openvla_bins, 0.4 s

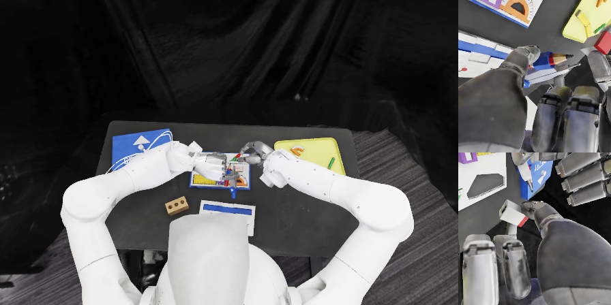R 39 18 1040, -78 27 57, -38 52 -76, 19, tips -42 -83 196, -42 -108 196, -22 -77 99, -3 -78 93, 16 -85 82. L 1 73 1037, 58 3 81, 81 3 -58, 37, tips -50 70 198, -51 117 198, -28 75 100, -8 77 94, 9 86 86. Camera 1154, 0 -43 -90

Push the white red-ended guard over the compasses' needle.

122 124 124 107 123 157 10 128 128 128 128 128 128 128 128 128 128 128 128 128 128 128 128 128 128 128 128 128 80 128 128 128 128 128 128 128 128 128 128 128 128 128 128 128
